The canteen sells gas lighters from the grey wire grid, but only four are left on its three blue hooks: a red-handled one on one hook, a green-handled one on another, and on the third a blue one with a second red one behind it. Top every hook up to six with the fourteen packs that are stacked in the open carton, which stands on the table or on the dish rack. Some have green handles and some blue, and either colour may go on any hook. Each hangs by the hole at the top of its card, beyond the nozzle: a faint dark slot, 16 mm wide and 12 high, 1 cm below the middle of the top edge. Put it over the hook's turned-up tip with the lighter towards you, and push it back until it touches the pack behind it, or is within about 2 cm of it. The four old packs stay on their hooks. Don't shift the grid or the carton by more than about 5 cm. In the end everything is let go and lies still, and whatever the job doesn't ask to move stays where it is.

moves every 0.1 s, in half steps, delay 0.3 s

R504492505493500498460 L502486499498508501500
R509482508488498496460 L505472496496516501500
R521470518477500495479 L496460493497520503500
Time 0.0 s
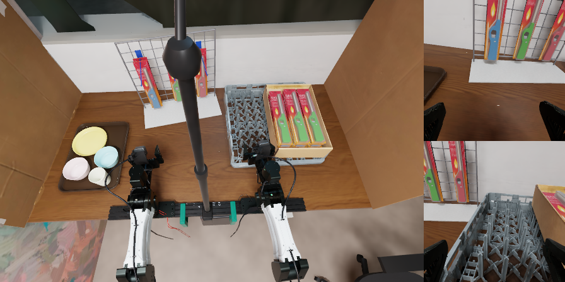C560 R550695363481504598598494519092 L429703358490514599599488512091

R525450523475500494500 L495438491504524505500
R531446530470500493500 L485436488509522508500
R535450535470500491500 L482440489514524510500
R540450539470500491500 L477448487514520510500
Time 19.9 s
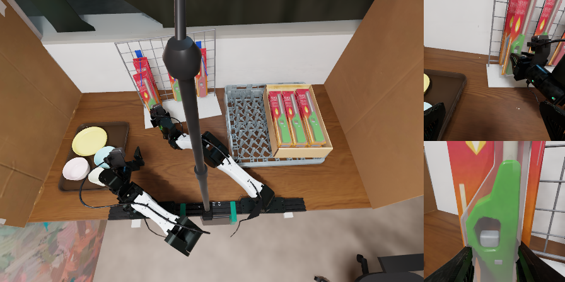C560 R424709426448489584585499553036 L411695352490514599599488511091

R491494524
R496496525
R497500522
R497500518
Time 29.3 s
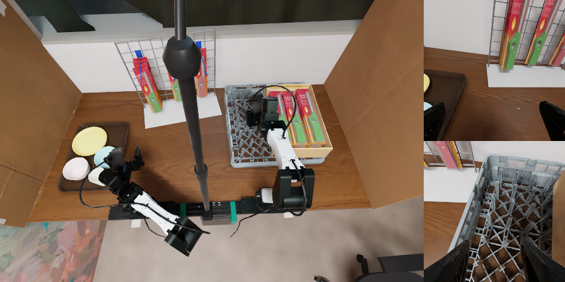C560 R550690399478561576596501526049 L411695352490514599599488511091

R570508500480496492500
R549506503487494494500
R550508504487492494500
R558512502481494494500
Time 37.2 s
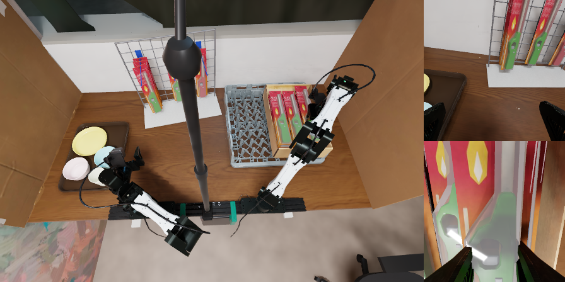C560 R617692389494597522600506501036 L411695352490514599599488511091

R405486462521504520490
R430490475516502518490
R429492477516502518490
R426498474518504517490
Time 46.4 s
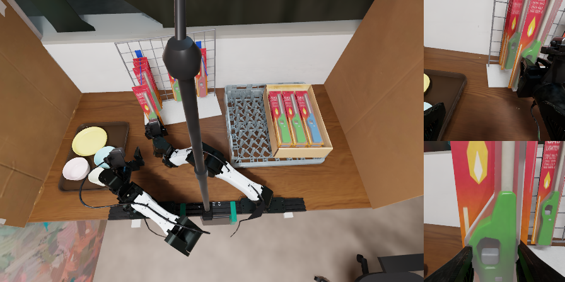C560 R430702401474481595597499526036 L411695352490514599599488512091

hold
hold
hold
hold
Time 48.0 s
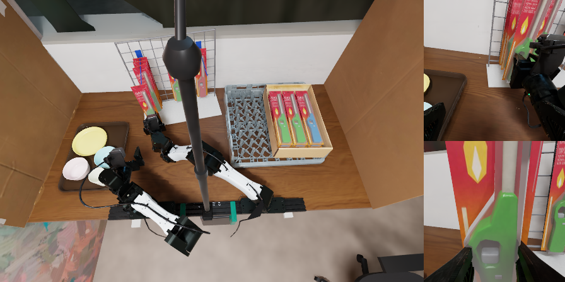C560 R425702410471480594596500529036 L411695352490514599599488512091

R513512557
R515514552499506498490
R516512547499506498490
R519512544497506499490
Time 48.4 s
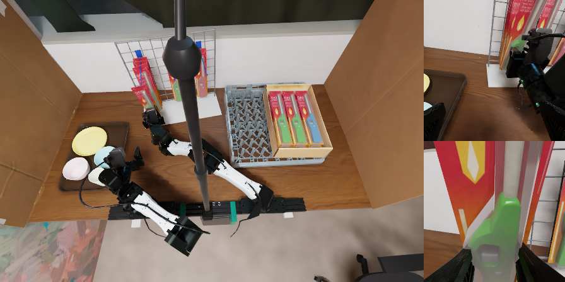C560 R423702418470480593595499530036 L411695352490514599599488512091

R520506535497506499490
R513494527
R502486518501504504490
R497486511
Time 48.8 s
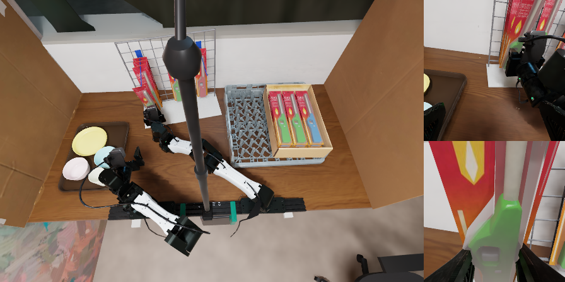C560 R424705424471482594596497529036 L411695352490514599599488512091

R499484504
R503476501504500505490
R503474501504500505490
R503476501
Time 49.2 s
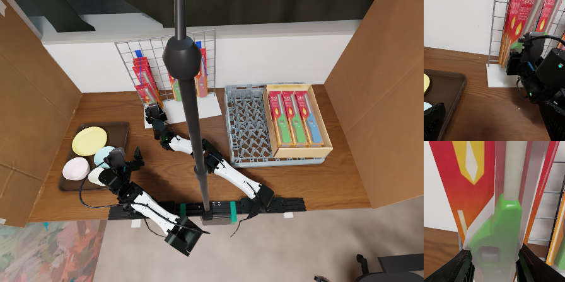C560 R424707428473484595596496527036 L411695352490514599599488512091

R503474501
R503476501
R503476501
R502476499
R502476499
R503478501
R503478501
R503478501
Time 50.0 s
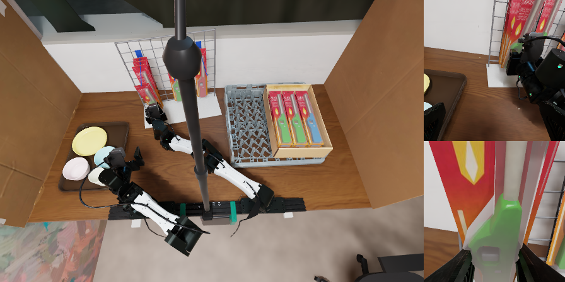C560 R424707428473483595596497527036 L411695352490514599599488512091

R503480501
R502480499
R503482501
R501482502
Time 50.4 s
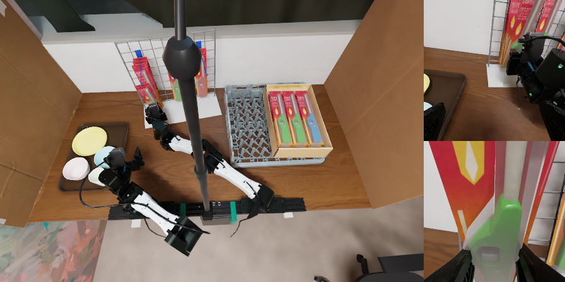C560 R424707428473483595596497527036 L411695352490514599599488512091

R501486502
R501484502
R501486502
R501486502
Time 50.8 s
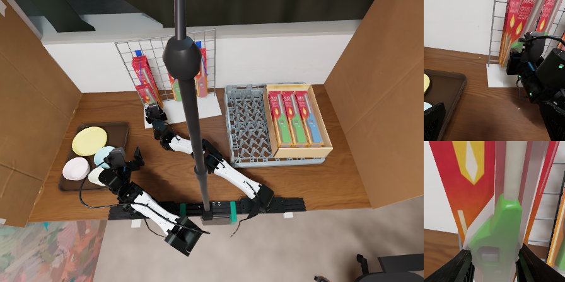C560 R424706428473482595596497527036 L411695352490514599599488512091

R500486500
R500486500
R500486500
R500486500
R501486502
R500488500
R502488499
R502488499
R502490499
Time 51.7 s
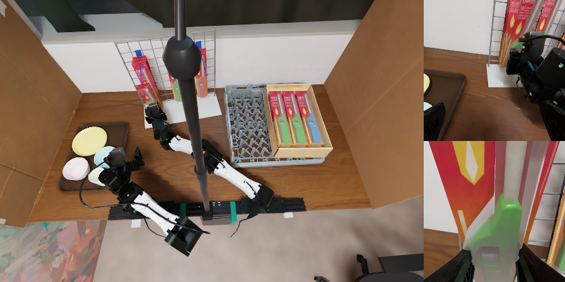C560 R424706428473483595596497527036 L411695352490514599599488512091

R502494499
R502494499
hold
hold
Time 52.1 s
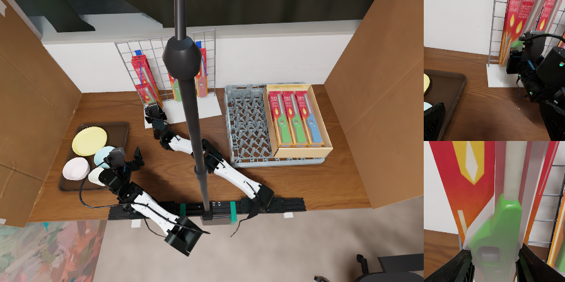C560 R424705428473483595596497527036 L411695352490514599599488512091

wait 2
R499460477503502503490
R497418453507502508490
R498422444506502506490
R502426442508502510490
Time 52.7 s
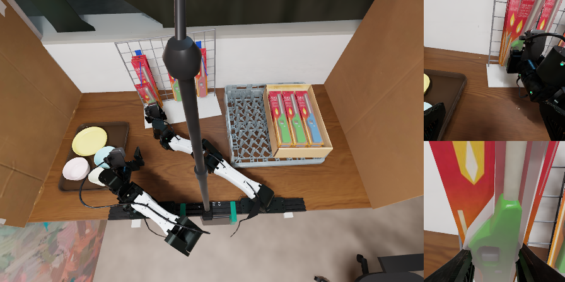C560 R425705427473482595596498527036 L411695352490514599599488512091

R497428434506500513490
R492428425507498515490
R491444423503496514490
R488460420498494513490
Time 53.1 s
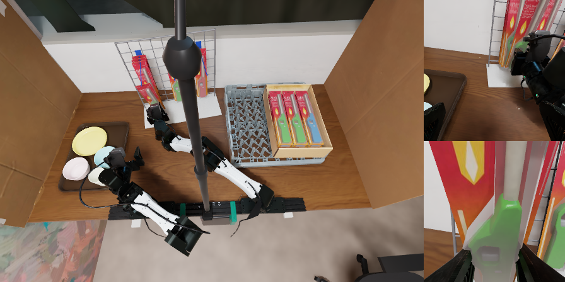C560 R428704425475482595597495525036 L411695352490514599599488512091

R487546435480494492490
R484628453467494475490
R484650472467496471490
R489630468469498477490
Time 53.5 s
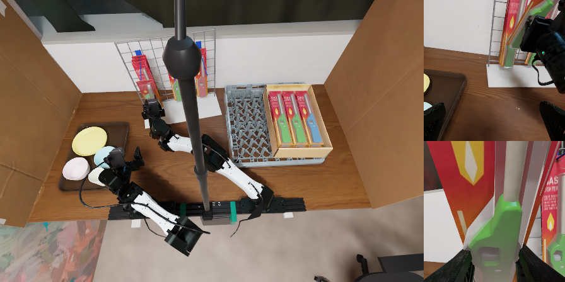C560 R430678414476469592595510528036 L411695352490514599599488512091

R492602458470496480490
R493584447471494482490
R492578444472492484490
R491586446471492482490
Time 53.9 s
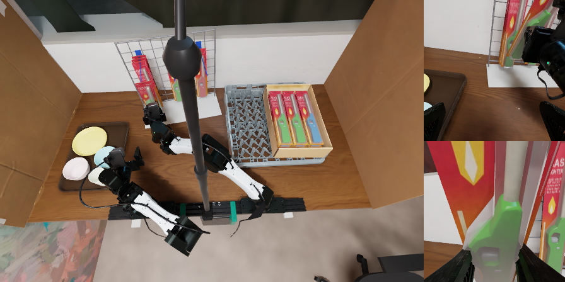C560 R430686411471481594595506530036 L411695352490514599599488512091

R489598447468490479490
R494614456467492477490
R496618461468492479490
R494614470475496481490
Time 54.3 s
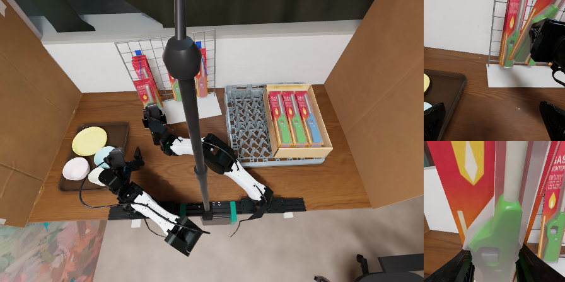C560 R431684405467491594594506534036 L411695352490514599599488512091

R494614475479498480490
R492616477480498477490
R494618477481498475490
R494616477484498476490
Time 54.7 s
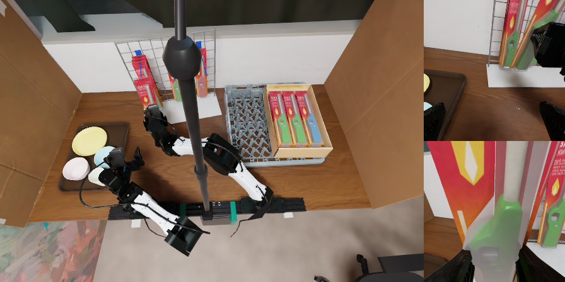C560 R431687402464501593593507536036 L411695352490514599599488512091

R496614476483500474490
R496614476483500474490
R496610476484500476490
R494602477487500479490
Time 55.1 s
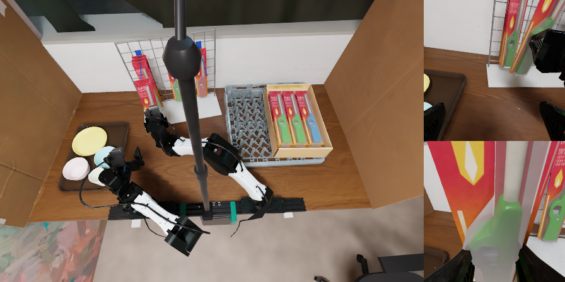C560 R431690402463506593593506537036 L411695352490514599599488512091

R495598478487500479490
R495596478487500479490
R494596477489500480490
R495592478490500482490
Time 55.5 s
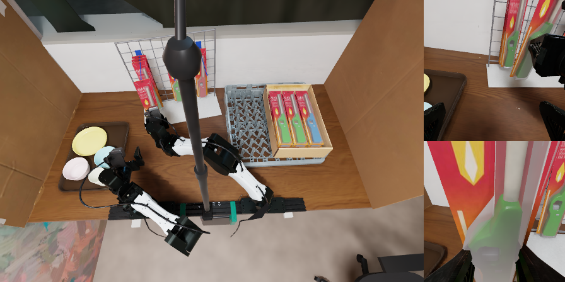C560 R431692402463509592593504537036 L411695352490514599599488512091

R496586480490500482490
R499574490491502486490
R502562499494504489490
R505550503497504491490
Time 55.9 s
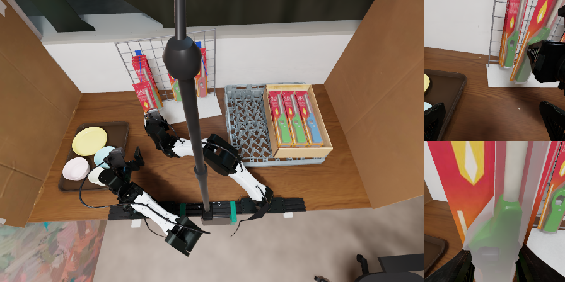C560 R431695400462512592592503538036 L411695352490514599599488512091

R505530503498502494490
R503506501
R501494502
R501492502
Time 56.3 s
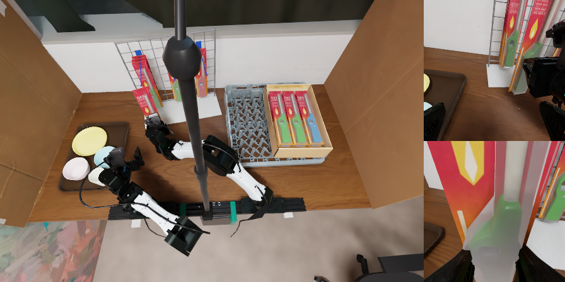C560 R430704399463517591593499538036 L411695352490514599599488512091

R501494502
R501494502
R501494502
R501494502
R501494502
R501494502
R501496502
R501496502
R500496500
R500496500
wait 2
R497494511501500497490
R494492521
R492490526
R492486532
R492492526
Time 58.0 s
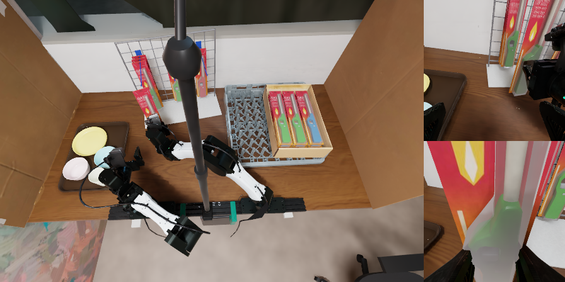C560 R431705399463517591593498537036 L411695352490514599599488512091

R491500518500500500490
R488504508
R487502506
R487500506
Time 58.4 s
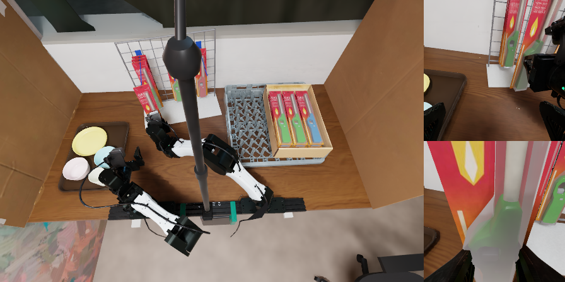C560 R431703402464517592593498536036 L411695352490514599599488512091

R487498506
R491500503
R494500502
hold
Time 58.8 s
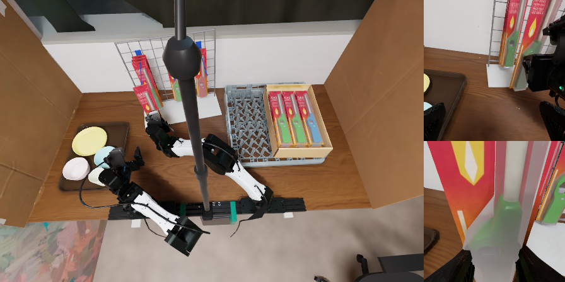C560 R431703403464517592593498536036 L411695352490514599599488512091

hold
R494502515499498498490
R491504530501496497490
R490506546
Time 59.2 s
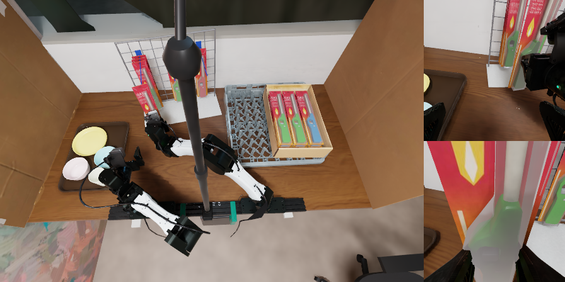C560 R430703403464517592593498537036 L411695352490514599599488512091

R491510556
R492510566500496494490
R489504563
R483496558
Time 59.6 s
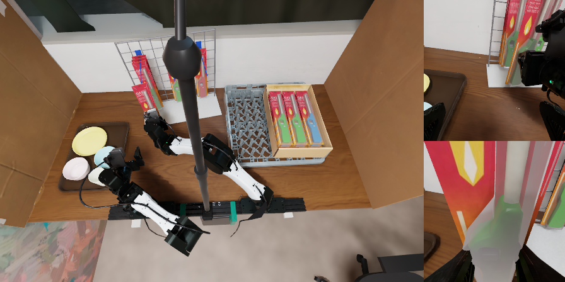C560 R428703407464516592593499537036 L411695352490514599599488512091

R483494552
R487498542
R490500535
R492500528
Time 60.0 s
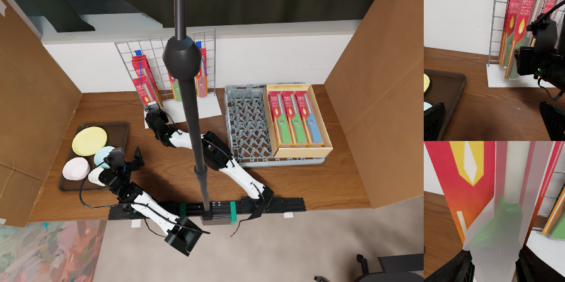C560 R426705418464518592593497537036 L411695352490514599599488512091

R493500523
R496500520
R498502520502502499490
R500502519
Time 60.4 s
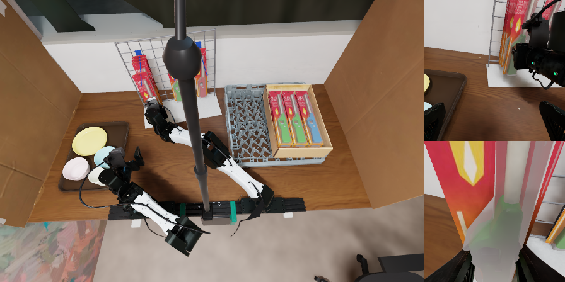C560 R425705424463518591593497538036 L411695352490514599599488512091

R501504516
R501500510500502500490
R502494506499502503490
R501492504
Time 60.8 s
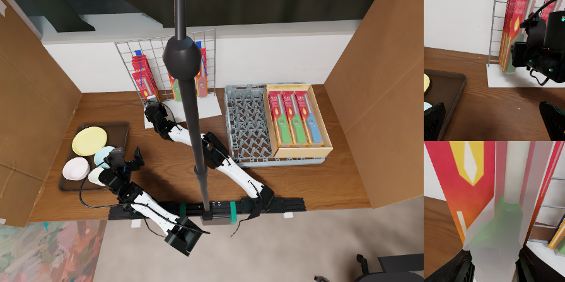C560 R424705427463517591593497538036 L411695352490514599599488512091

R501492502
hold
hold
hold
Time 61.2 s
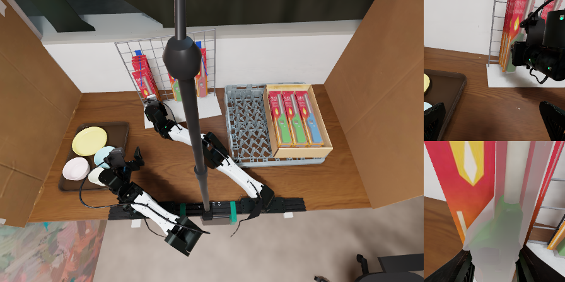C560 R424705428464517592593497537036 L411695352490514599599488512091

R502502506
R502504512500500500490
R503508516
R505508515
R503502509
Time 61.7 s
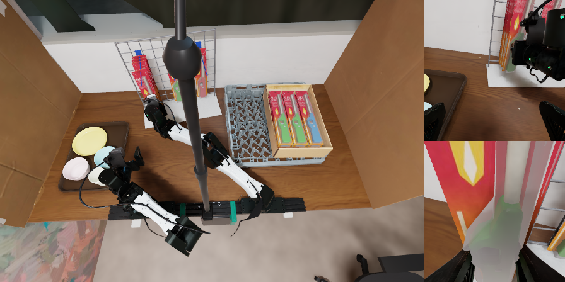C560 R424704429464517592593497537036 L411695352490514599599488512091

R501494504499500503490
R500490500
R500492500
R500494500
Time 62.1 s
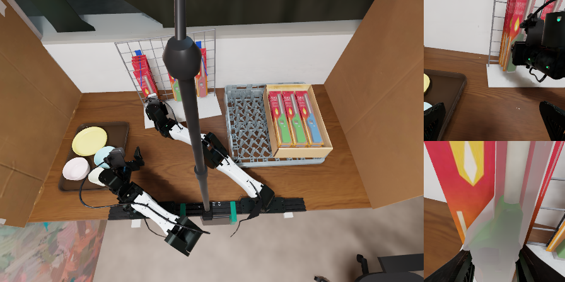C560 R425706431465518592593497536036 L411695352490514599599488512091

R500494500
R500492500
R500492500
R500494500
R500492500
R500492500
R500494500
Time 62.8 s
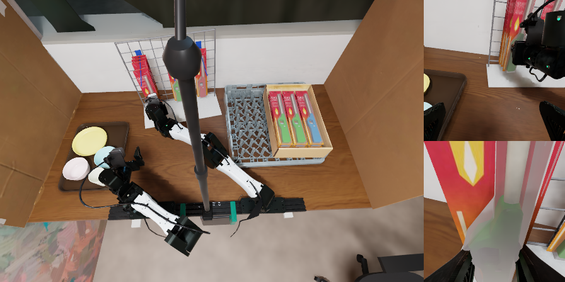C560 R425706431464518592593498537036 L411695352490514599599488512091

R500494500
R500494500
R500494500
R500494500
R500494500
R500496500
R500496500
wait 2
R500498500500500500515
R500498500500500500515
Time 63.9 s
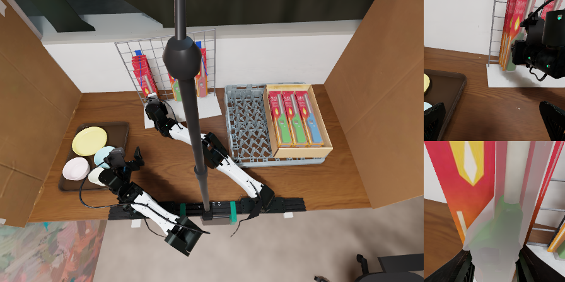C560 R425705431464518592593498537036 L411695352490514599599488512091

R500498500500500500513
hold
R502504499
R502504499
R502464474503500503500
